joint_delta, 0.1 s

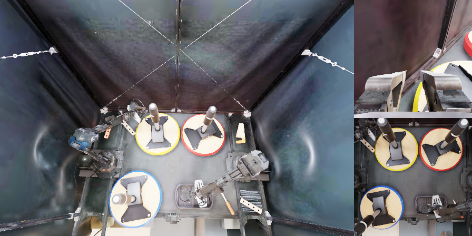R joints 31 12 26 0 50 22, -184 -163 24, -1 1 -100, -99 -16 1, 11. L joints 70 0 48 53 -33 -36, 375 229 137, 61 -68 -41, -75 -66 0, 19. Camera -217 9 1240, 43 -1 -90, 2 -100 2

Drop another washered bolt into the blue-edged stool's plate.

R498510499508496493499 L500500500500500500499
